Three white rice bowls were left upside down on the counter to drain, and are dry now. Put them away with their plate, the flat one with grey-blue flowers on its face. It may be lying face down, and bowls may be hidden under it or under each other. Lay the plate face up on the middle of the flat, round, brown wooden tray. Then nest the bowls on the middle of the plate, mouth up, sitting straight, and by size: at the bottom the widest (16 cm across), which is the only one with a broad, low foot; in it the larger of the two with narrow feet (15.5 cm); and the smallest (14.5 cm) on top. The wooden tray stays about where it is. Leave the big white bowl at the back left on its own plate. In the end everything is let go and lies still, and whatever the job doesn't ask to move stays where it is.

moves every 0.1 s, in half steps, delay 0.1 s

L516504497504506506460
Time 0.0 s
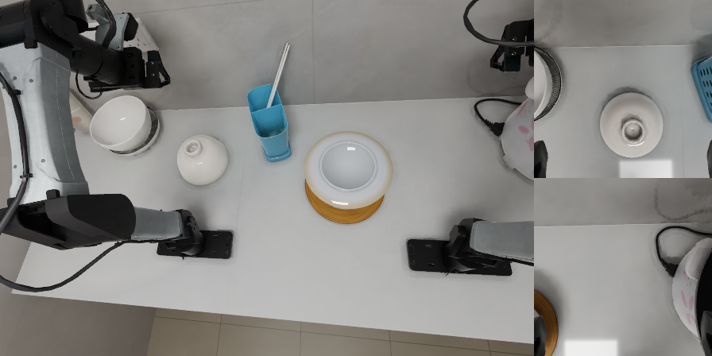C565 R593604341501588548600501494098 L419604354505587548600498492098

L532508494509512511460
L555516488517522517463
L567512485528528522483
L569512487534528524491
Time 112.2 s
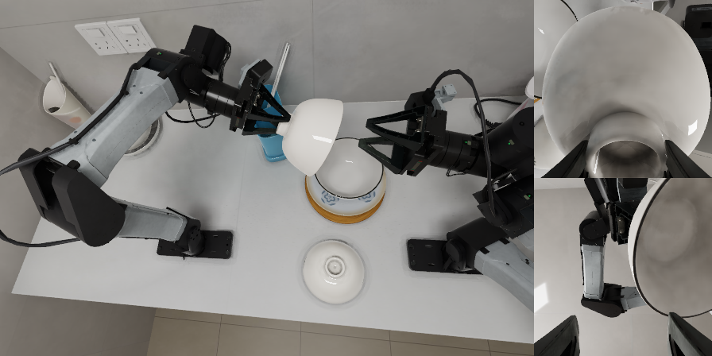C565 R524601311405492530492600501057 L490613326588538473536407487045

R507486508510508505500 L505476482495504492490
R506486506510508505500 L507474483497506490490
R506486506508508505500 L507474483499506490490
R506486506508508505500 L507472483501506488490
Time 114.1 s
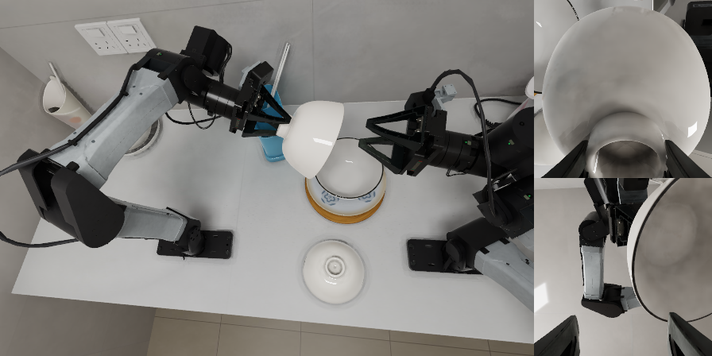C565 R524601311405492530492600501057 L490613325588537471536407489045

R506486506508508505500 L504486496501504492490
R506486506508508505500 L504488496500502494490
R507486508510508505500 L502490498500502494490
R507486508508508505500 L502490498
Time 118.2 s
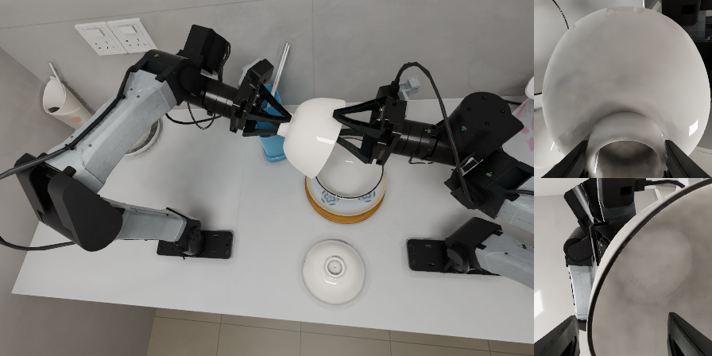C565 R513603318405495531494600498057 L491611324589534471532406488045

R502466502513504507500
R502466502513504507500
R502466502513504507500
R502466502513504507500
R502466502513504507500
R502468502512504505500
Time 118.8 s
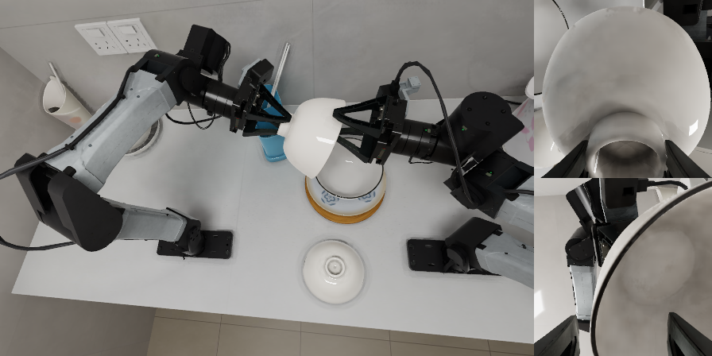C565 R513602318405494532494600499057 L491611324589534471532406488045

R502476502508502503500
R502488500506502502500
R502496500
hold
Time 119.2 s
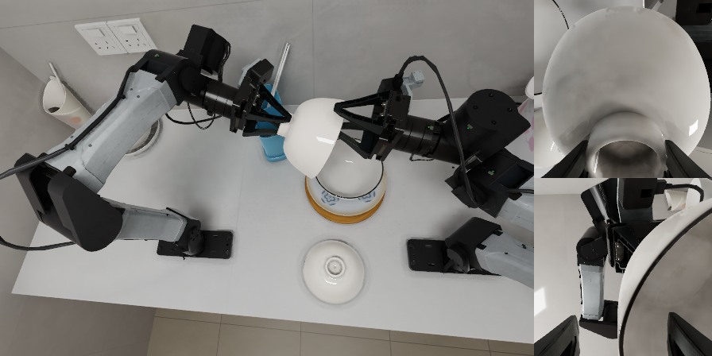C565 R513599318406491532492600503057 L491611324589534471532406488045

hold
hold
R502498498500500502460
R502498498500500502460
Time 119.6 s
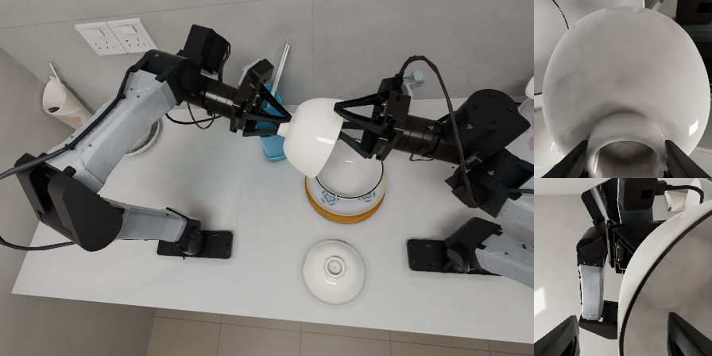C565 R513599318406491533492600504047 L491611324589534471532406488045

R502498500500500500462
R502500500500500500482
R502500500500500500492 L498504500
R500504500500500500492 L496506498494500506490
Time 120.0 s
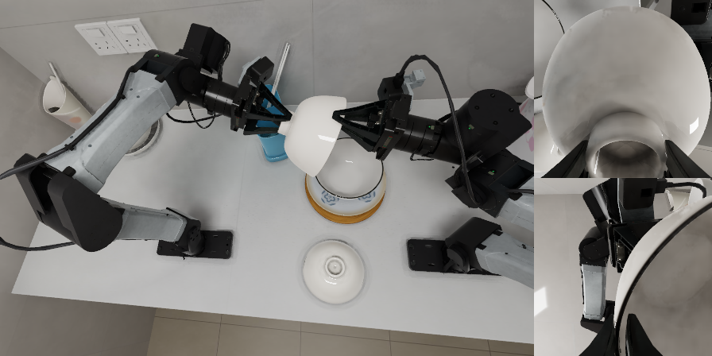C565 R513598318406490532491600504008 L491610324590532471530405486045

R500504500500500498492 L496508498494500506490
R500504500 L496508498494498506490
R502504500 L496506500494498506490
R502504500 L496506500494498506490
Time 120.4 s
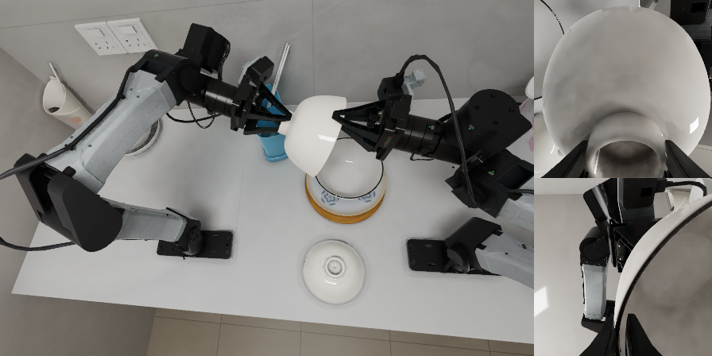C565 R513598318406490532491599504008 L491610324590532471529405485045

R502504500 L496508498492498507490
R502504500 L496508498492498507490
R502506500 L496508498492498507490
R500506500 L496508498492498507490
R500504500 L496508498492498507490
R500504500 L496506498494498506490
R502504500 L498506500494498506490
R500504500 L498506500494498506490
R500504500 L498506500494498506490
R500504500 L498506500494498506490
R502504500 L498506500494498506531
R502504500 L498506500494498506531
R500506500 L498506500496500504527
R500490498 L501508508
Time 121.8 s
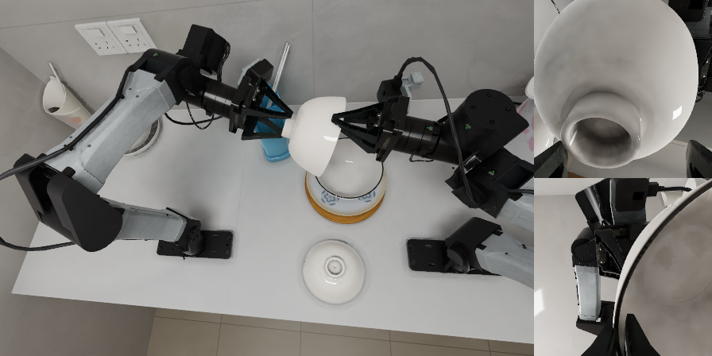C565 R513601318406493532494600502007 L491610323589533469532406491074

R502486498506500506494 L503506510508500499500
R502478498509500507494 L503508512510500499500
R502474498509500509494 L503510514510500499500
R514472495511500509494 L503510514510500499500
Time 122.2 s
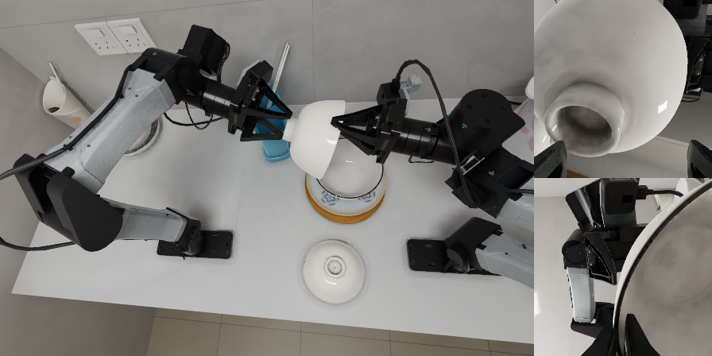C565 R513603318406496533496600500007 L491609322589533468532406493074

R525470490513500509494 L503510514510500499500
R531452482528498502494 L489506519510500501500
R532436474544496495494 L476504524510500503500
R516446473545490481494 L468512506519508509500
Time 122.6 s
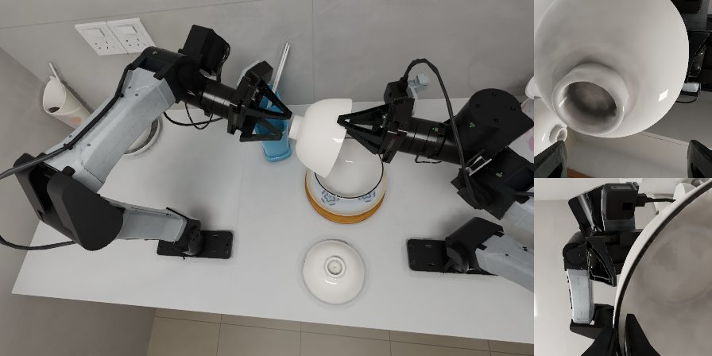C565 R516602318406497534498600502007 L490609322589533468532406493074

R502454476544486471494 L465522484527516516500
R491476483538484463494 L477528454536528522500
R485502491531486458494 L486532443542534525500
R484522499525486454494 L496536436546540525500
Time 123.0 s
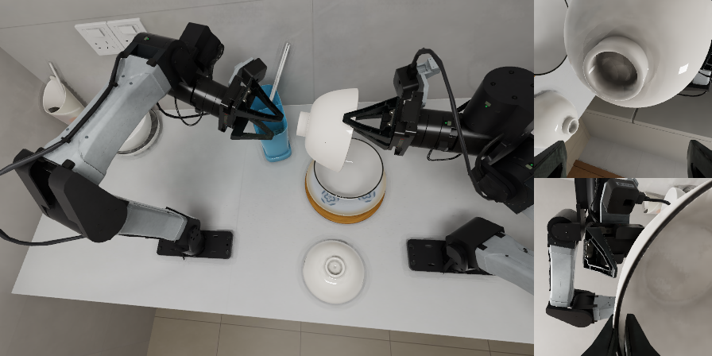C565 R517599317405508531514597518007 L487608319585539465535408484074

R486528499523486452494 L496534436548542525500
R488522501523486452494 L496532442552540522500
R488516503525486454494 L498532446552540522500
R490516505525486454494 L498534450552540522500
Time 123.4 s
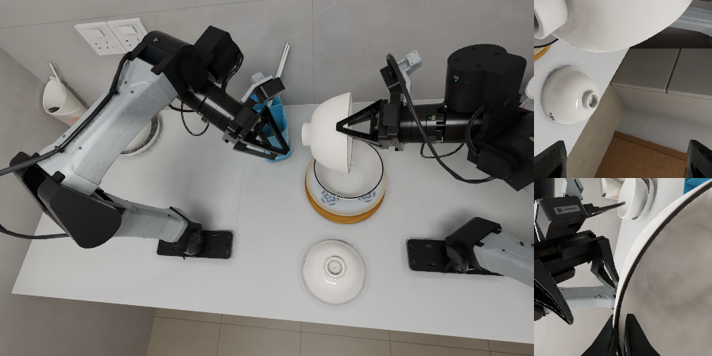C565 R515606317409532526538589524007 L488610306571553454537416461074

R492518507525486454494 L501534456552538520500
R497518508523486454494 L501536462553538518500
R499516510521486454494 L501536464553538518500
R501514510521486454494 L506534468553536516500
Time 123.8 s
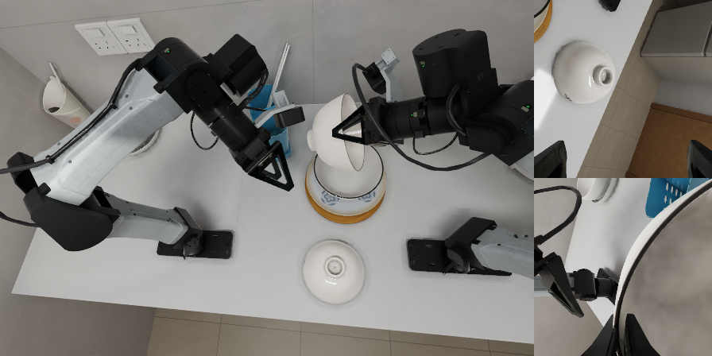C565 R514611318419554522558574533007 L489612294555567450533428439074

R501516510519486455494 L508534471553536514500
R500516506517486453494 L512538475553536514500
R500516506517486453494 L517540479551534514500
R500516502515486453494 L525546482551534516500
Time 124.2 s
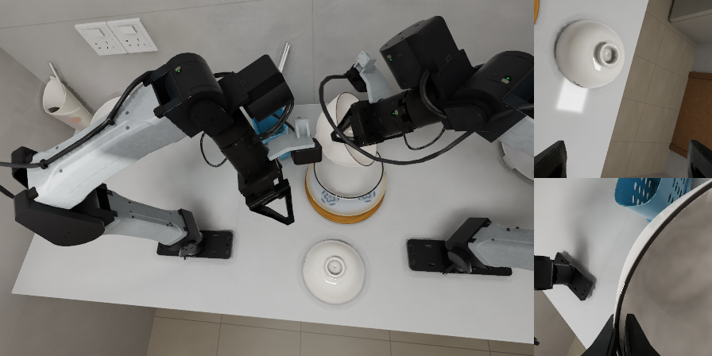C565 R513615319434572520572555542007 L490614283538580453520443420074

R502518502515486453494 L529550486551532516500
R502518498515488451494 L537552489553532514500
R504520498515488451494 L544554493553532512500
R506520496515490451494 L550558495553532510500
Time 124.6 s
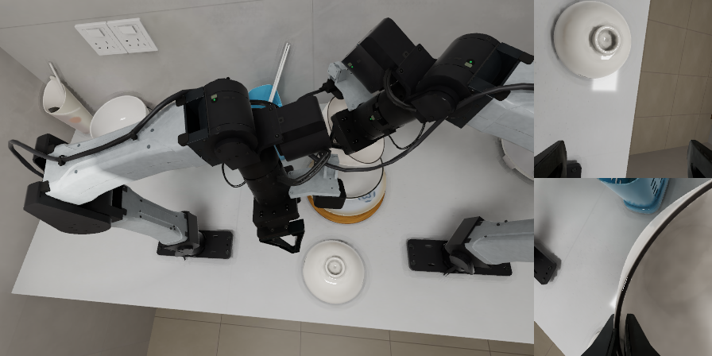C565 R512618317452586518578533552007 L493619275521590462504460408074

R508522495512490449494 L554560496553532510500
R512524493512492447494 L558568500553534510500
R514526493512492447494 L562570504555534508500
R524528492512494445494 L561578508555536508500
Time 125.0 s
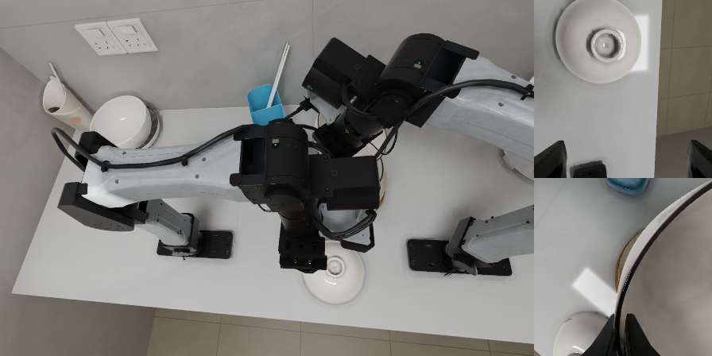C565 R510622314472594518578512561007 L500627268507597476489477403074

R530526492512494445494 L561582512555536506500
R530518498511498457494 L549564519544528503500
R532518500511500459494 L544570523536522497500
R532516502511500461494 L540576525530518494500
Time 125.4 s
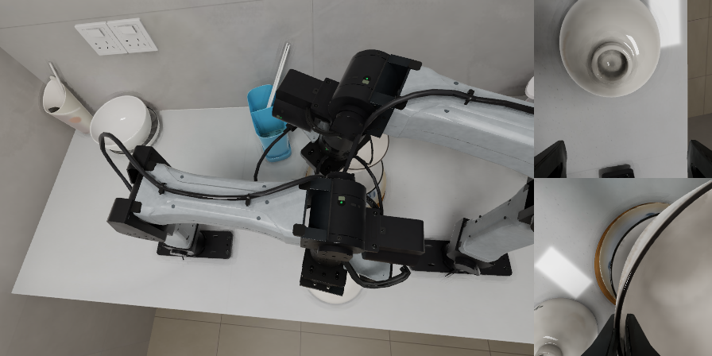C565 R510626312491598519575494566007 L505638265497600493475492403074

R528520500511498457494 L538592523528516494500
R526516502510500465494 L531580520524514496500
R526530504508502465494 L531554518518512493500
R532540506506504466494 L529526516513508489500
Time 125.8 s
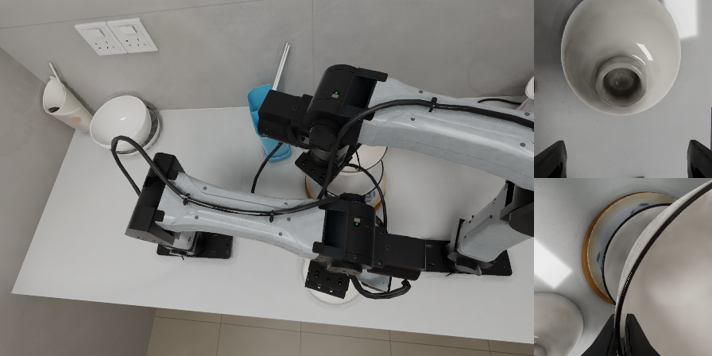C565 R510630311502598521570483569007 L507647266495600499471498404074

R532548506503504464494 L523516514511508489500
R532550504501504464494 L519514515512506493500
R532542504504504468494 L515514515512506493500
R528526502504506476494 L517508509507506491500
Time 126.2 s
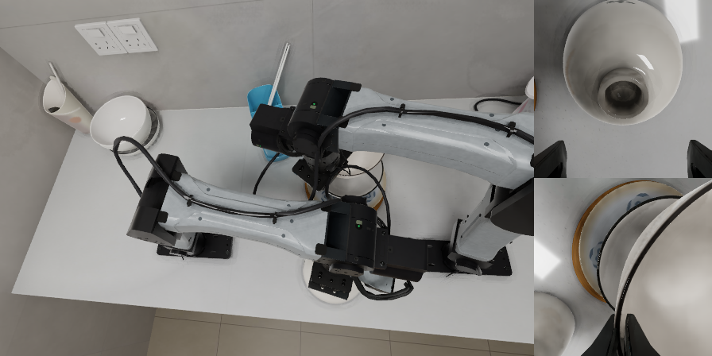C565 R510636311511597519567478570007 L508648265497600499470498405074

R526516502505506482494 L516504505503506492500
R524512502505506484494 L518500501501506490500
R524510502505506484494 L518500503503506490500
R522514498503506486494 L518500505505506490500
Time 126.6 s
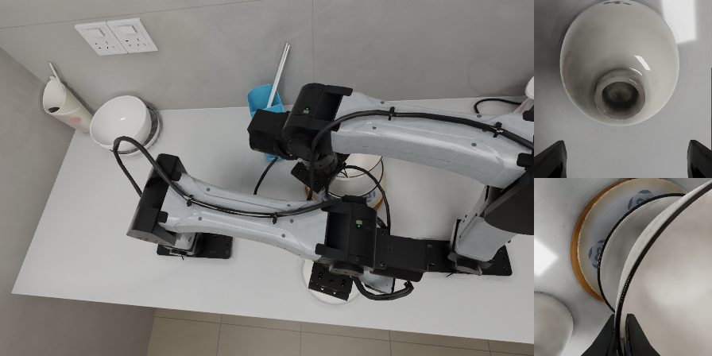C565 R509637310513597519567477571007 L508648265497600498470497405074

R518516497499506488494 L519500509507506489500
R514518493497508490494 L519500509507506489500
R513520491497508490494 L519500509507506489500
R517518491497508490494 L519500511507506489500
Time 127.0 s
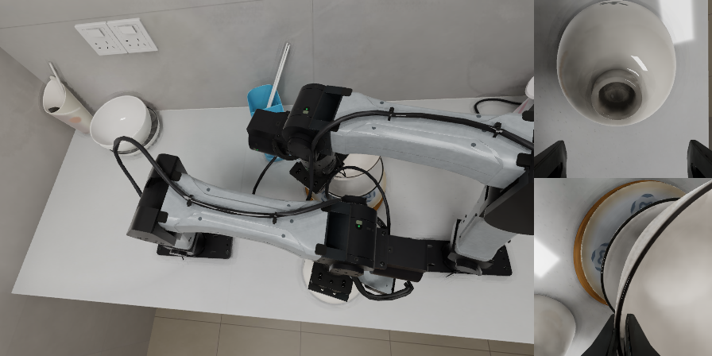C565 R508637310511598519567479571007 L508648264496600497470496405074

R522518492497508488494 L519500511507506489500
R524516492499506486494 L519500511507506489500
R524514494499506486494 L519500511507506489500
R526512494499506486494 L519500511507506489500
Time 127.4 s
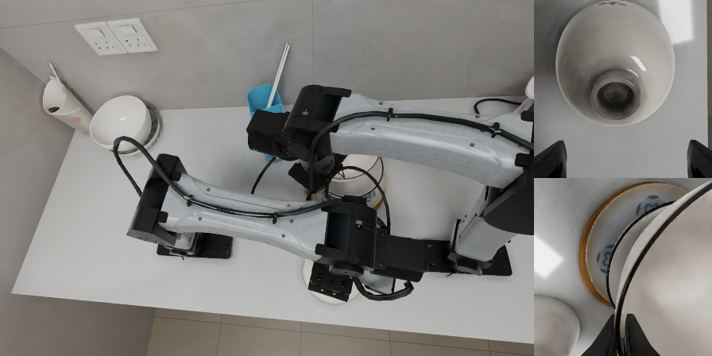C565 R508638310510598518567480571007 L508648264497600497470496405075

R526512494499506486494 L517500511507504489500
R526512494499506484494 L513500511507504491500
R526512494499506484494 L507500510506502496500
R526512494499506484494 L503500508506502498500
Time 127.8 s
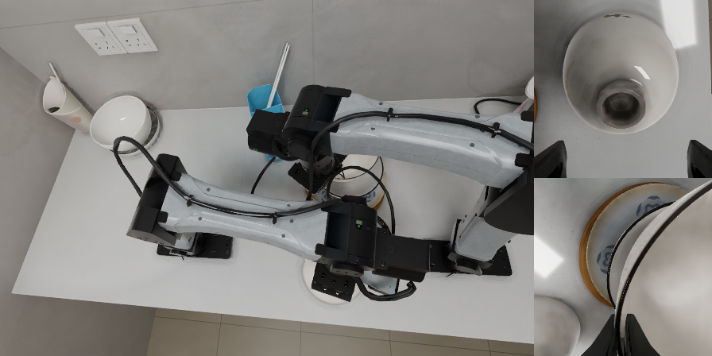C565 R507638310510598518568480571007 L510648265500600498468498405075

R526512494499506484494 L500500506
R526512494499506484494 L500500506
R526510494499506486494 L500500506
R524506496501506488494 L500500504
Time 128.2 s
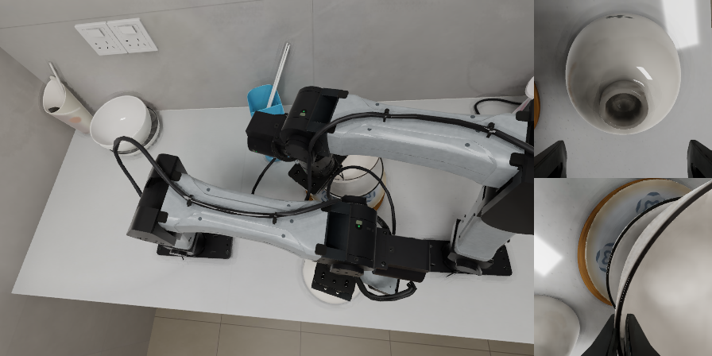C565 R508639310512598517568479571007 L511648265500600498467498405075

R518502499501504492494 L500500504
R514500501504502494494
R512500503504502494494
R512500503504500494494
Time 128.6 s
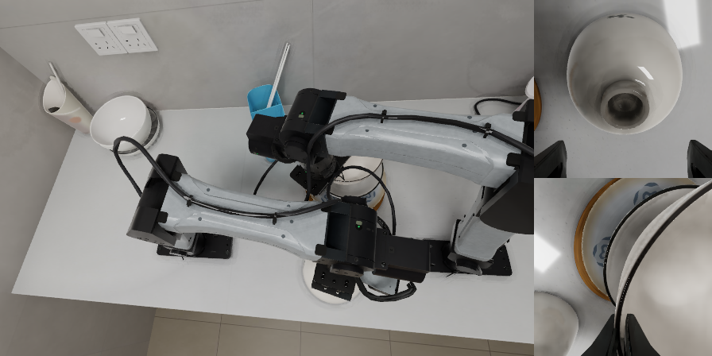C565 R509640309514598516569478570007 L511648265500600499467499406075

R512500503504500494494
R512500503504500494494
R512500503504500494494
R512500503504500494494
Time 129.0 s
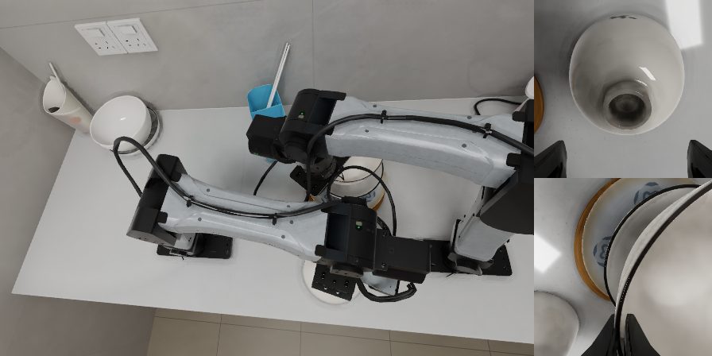C565 R509640309514598516569478570007 L511648265501600500467500406075

R512500503504500494494
R510500503
R508500503
R506500502
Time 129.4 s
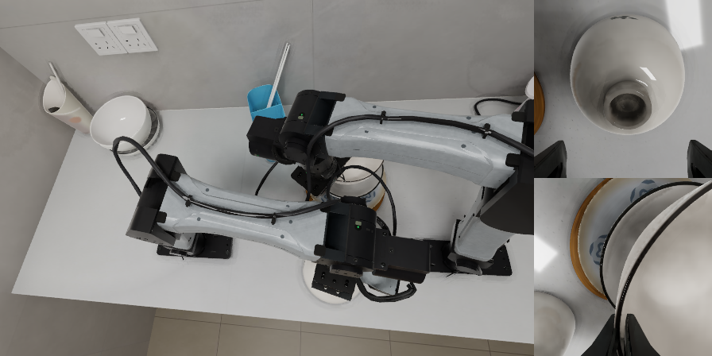C565 R510640309516597517568477569007 L511648265501600500467500406075

R504500502
hold
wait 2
R504520500500502504494 L500522498
R506536498501502508494 L500538498
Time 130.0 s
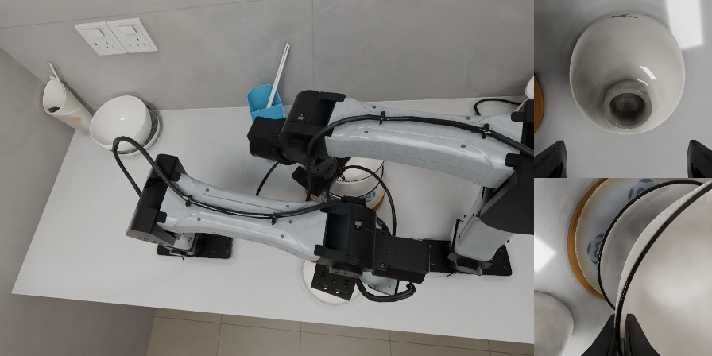C565 R511640309517597517568476569007 L511648265501600500467500406075

R502538498503500512494 L502544498
R490522501505500520494 L508538497
R478508506506502524494 L514534497
R478504506506502522494 L512532497
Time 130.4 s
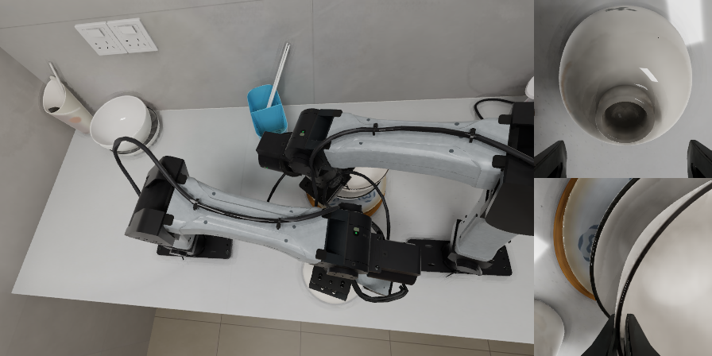C565 R514649308520597516567474570007 L509654265500600500467500406075

R480504505503500518494 L510528497
R484498503503500516494 L508520497
R484496503503500516494 L508520497
R484496503503500516494 L506522498
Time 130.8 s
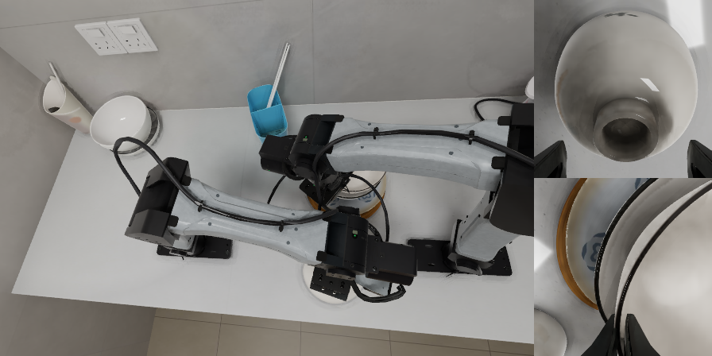C565 R513652308518597517568475569007 L510657265501600500467500406075

R486498503503500514494 L504526498
R486496503501500514494 L502526500
R488494503501500514494 L504524500
R488492503501500512494 L504520500
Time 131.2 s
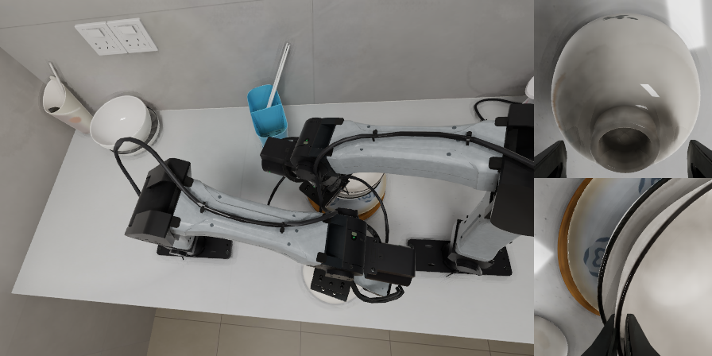C565 R513654308517597518568476569007 L510659265502600500466500406075

R490490501501500512494 L502518500
R490490501501500512494 L502516500
R490490501501500512494 L500516500
R490490501501500510494 L500514500
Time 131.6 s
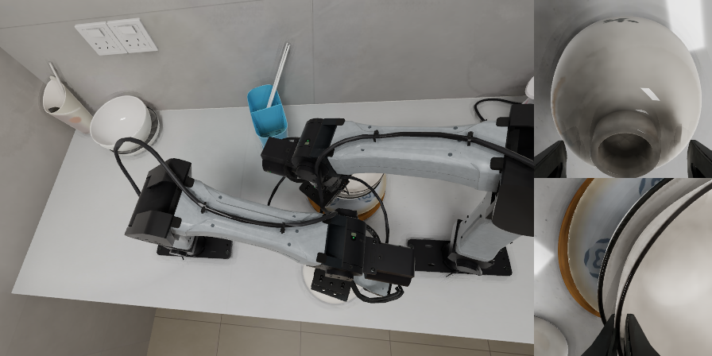C565 R513654308516597518568476569007 L511659265503600500467501406075

R490490501501500510494 L500514500
R490490501501500510494 L500514500
R490490501501500510494 L500514500
R490490501501500510494 L500514500
R490490501501500510494 L500514500
R490490501501500510494 L500514500
R490490501501500508494 L500512500
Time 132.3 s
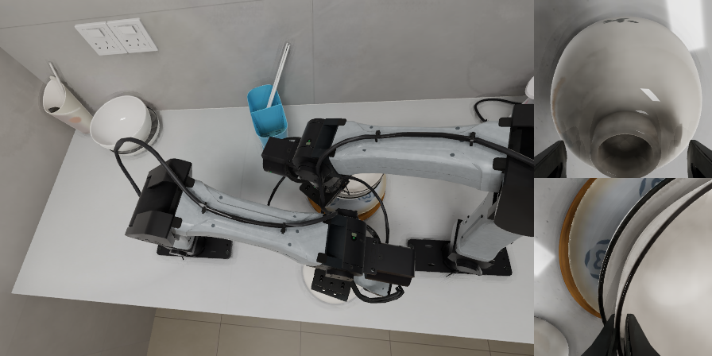C565 R513654309515597519568476569007 L511660265502600500466501406075

R494492500498500506494 L500508500
R496496498 L500506500
R496496498 L500504500
R494496498 L500504500
R496496498 L500504500
R496496498 L500504500
R496496498 L500504500
R496496498 L500504500
R496496498 L500504500
R496496498 L500504500
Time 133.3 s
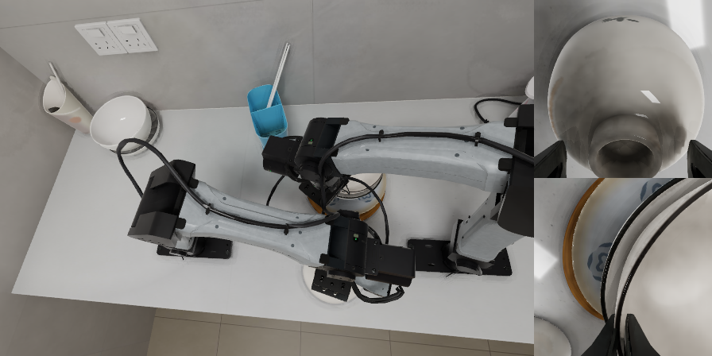C565 R512653309513597519569478569007 L511661265502600500466500406075

R496496498
R496498498
hold
hold
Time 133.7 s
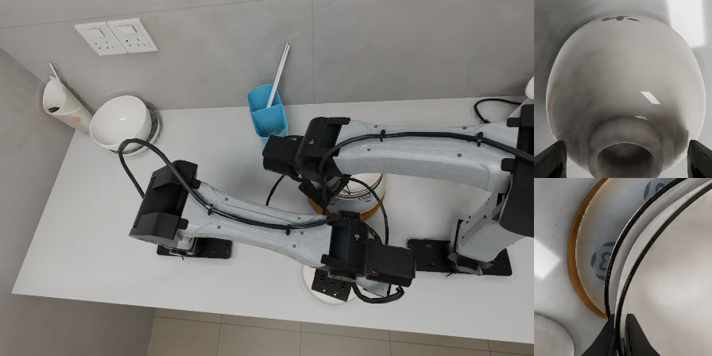C565 R512653308512598518569479569007 L511661265501600500466500406075

hold
R498498502500500500540 L500500500498498500460
R498498500500500500540 L500500500498498500460
R498498500500500500537 L500500500498498500460
R498502500500500500511 L502500502500498498460
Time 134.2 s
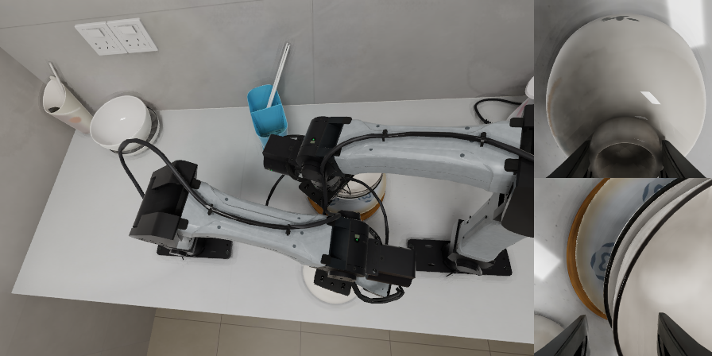C565 R512652308511598519569479569047 L511661265501600500467500406041

R498504500498500498506 L502500502500498498460
R498504498 L500500502500498500460
R498506498
R498506498
R498506498
R498506498
R498506498
R498506498
R498506498
R498504498
R498506498
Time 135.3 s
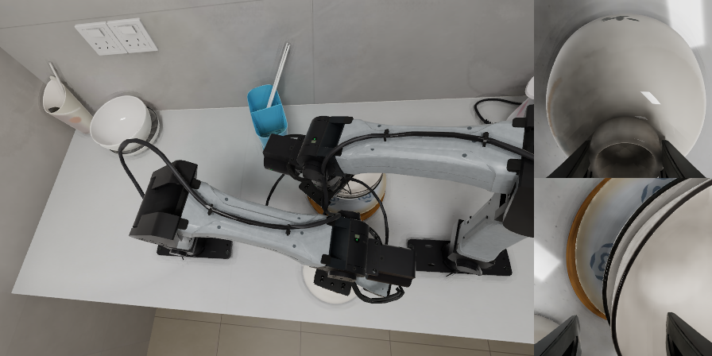C565 R512652309511598519569479569055 L511661265501600500467500406041

R498506498
R500508496
R500508496
R500508498
R500508498
R500508498
R495478490 L502488500
R493450484 L502476500
R495430488493508511500 L498436502494496494490
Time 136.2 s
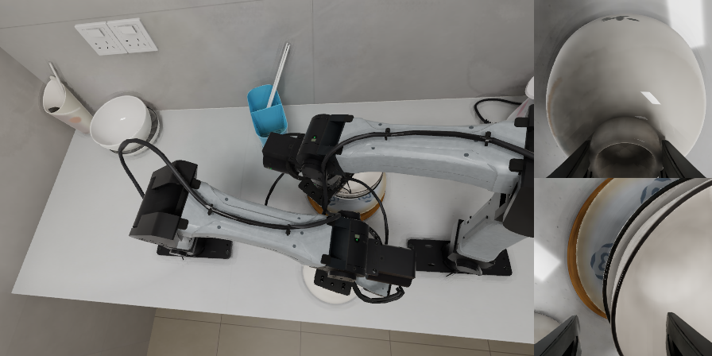C565 R511649309510598520569479569055 L511661265501600500467500405041

R505432490489514521500 L494396504487490489490
R520446495484520531500 L485376509479482481490
R522446500483524541500 L475366516470474474490
R516456505483524549500 L465374520464470472490
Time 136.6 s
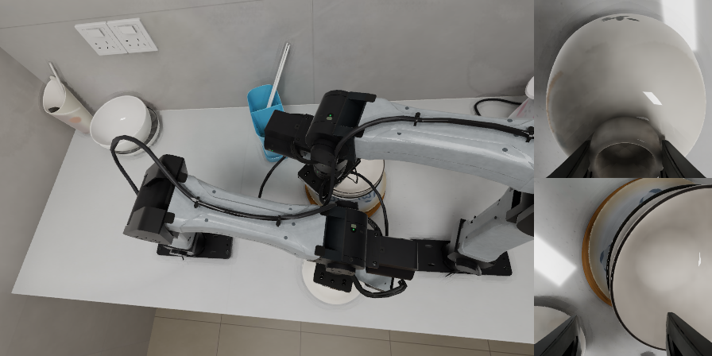C565 R511639309500599517574489566055 L510653266504600496473497404041

R510470503481522549500 L459394519462468475490
R502482504482520551500 L457418515460470479490
R493482509484520553500 L463428513458470479490
R490480507486518557500 L471428514458470477490
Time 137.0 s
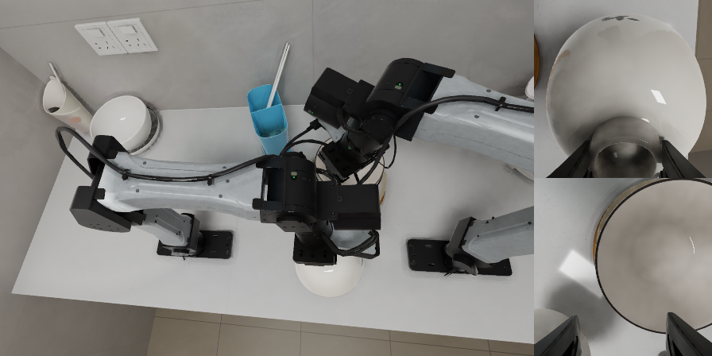C565 R517632312480597512583510555055 L503639271516597483490484402041

R486474507488518559500 L477424516458470471490
R484472505488518561500 L483424519458470469490
R482470505488518561500 L487426519458472467490
R482470503488516561500 L494426523457472465490
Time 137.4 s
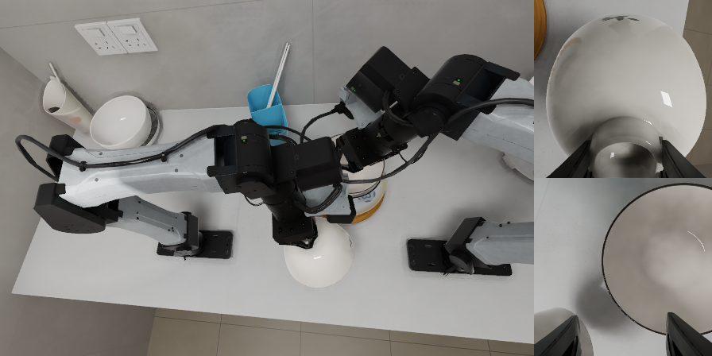C565 R521629313458590512584533543055 L497633277528592471509468406041

R482468501488516563500 L498428524457472463490
R482464499490516563500 L502428528457474463490
R482460499491514565500 L506428530459474461490
R482454499493514565500 L510428531459476461490
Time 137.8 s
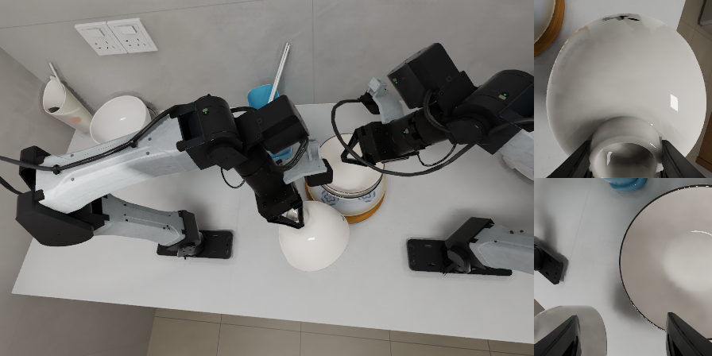C565 R523626314438577515577556531055 L493628285542583464526451417041

R482452497493512565500 L510428533461476459490
R484448495493510565500 L511426537461476459490
R486446495493510567500 L511426539463476456490
R492442495493510567500 L511424541463478454490
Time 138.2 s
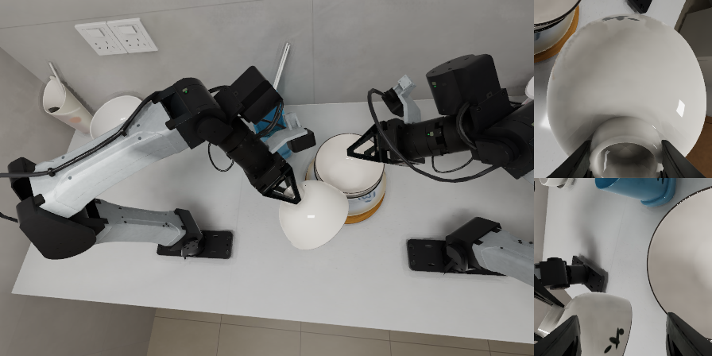C565 R524622313422559520562576521055 L492624295556573461538436433041

R493440492493508567500 L511422541465478454490
R497434492495506565500 L511418547465478452490
R501432490495504565500 L514418551465478452490
R505430490494504563500 L516420559467480452490
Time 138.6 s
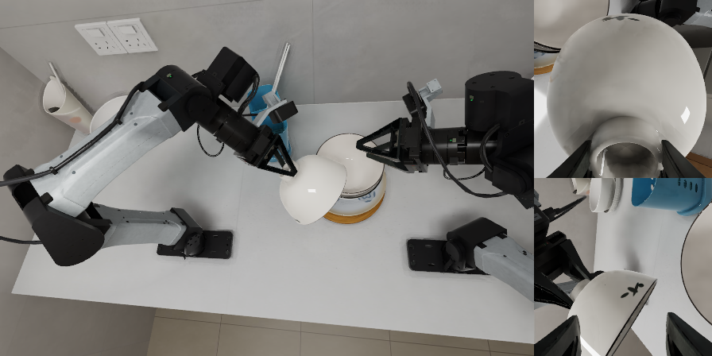C565 R527617312411536527540591511055 L491620305571560463542422454041

R509430487496502562500 L519420565467482452490
R503440490499498548500 L517426547477490456490
R503438488499496546500 L513420549479490455490
R503442490499496544500 L509412549483490455490
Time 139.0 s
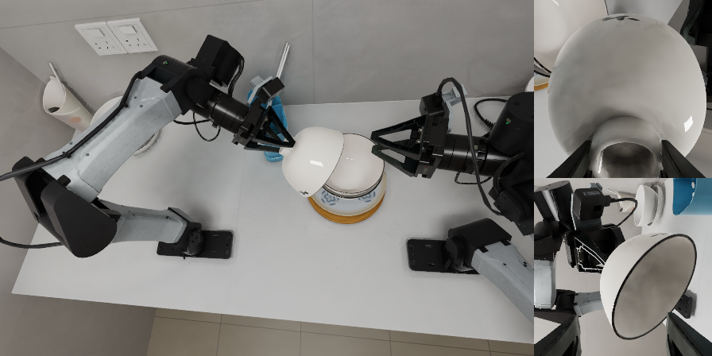C565 R529610311407512533516599507055 L491617317581548467542413474041

R507448487501498540500 L509412549483492455490
R490450495502498534500 L510422531491498463490
R474454500504496526500 L511430507500504466490
R466462506505496520500 L510436493502508470490
